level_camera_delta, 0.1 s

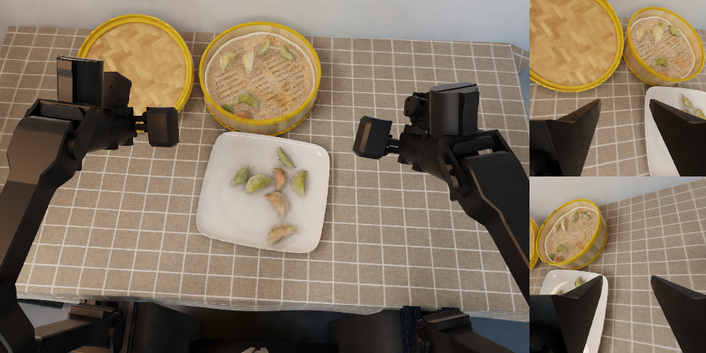R 222 632 333, -21 75 63, 96 29 -2, 57. L -208 636 361, 26 79 56, 97 -22 -14, 57. Camera 801, 1 93 38, 100 -1 0

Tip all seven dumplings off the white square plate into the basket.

R491511496497499503499 L509511497497502498498
